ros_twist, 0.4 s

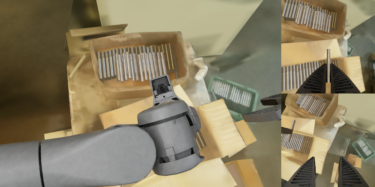R 498 -355 922, 14 28 -95, 50 -85 -17, 71. L 505 -146 889, 26 -24 -94, 14 -95 28, 10. Base. Camera 374 -16 1508, 31 -6 -95, -10 -99 3

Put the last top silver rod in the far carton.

right_twist: {linear: {x: 0.000, y: 0.000, z: 0.000}, angular: {x: 0.00, y: 0.00, z: 0.00}}
right_gripper: {position: 0.072}
left_twist: {linear: {x: 0.234, y: 0.197, z: -0.015}, angular: {x: 0.41, y: -0.27, z: -0.13}}
left_gripper: {position: 0.004}
cmd_vel: {linear: {x: 0.000, y: 0.000}, angular: {z: 0.000}}
